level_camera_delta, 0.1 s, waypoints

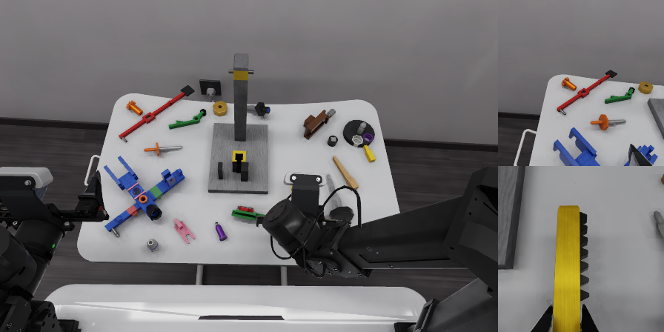R 120 651 259, 2 70 71, 100 1 -4, 16. L -290 500 249, 4 22 97, 100 -8 -3, 88. Camera 700, 3 88 48, 100 -3 0

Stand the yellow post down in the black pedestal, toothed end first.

R503493499500501499484
